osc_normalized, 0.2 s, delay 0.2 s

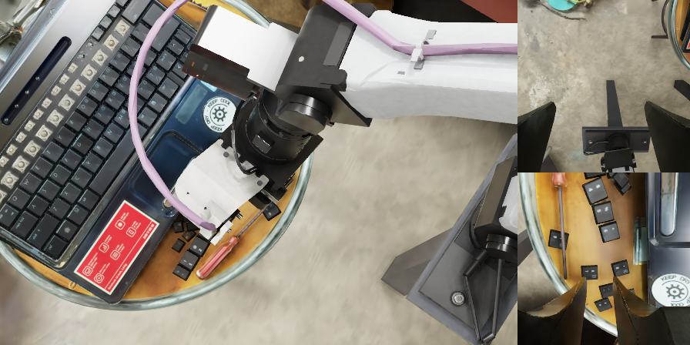R 251 -141 36, 10 39 -91, 99 -7 8, 25. L 279 279 305, 47 0 -88, 0 -100 0, 87. Camera 150 4 757, 13 -18 -98, -81 -58 0

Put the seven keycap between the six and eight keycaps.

[0.003, 0.000, 0.001, 0.001, -0.001, 0.006, 0.42, 0.000, 0.000, 0.000, 0.000, 0.000, 0.000, -1.00]
